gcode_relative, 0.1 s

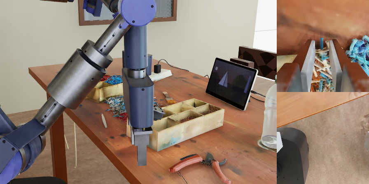R 425 -480 111, 3 1 -100, -2 -100 -1, 90. L 538 234 18, 0 0 -100, 54 -84 -1, 15. Camera 312 -1129 452, 16 94 -30, 99 -17 1

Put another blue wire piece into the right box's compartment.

T2 G91 G1 X0.0 Y0.0 Z0.0 A0.0 B0.0 C0.0 S9.6
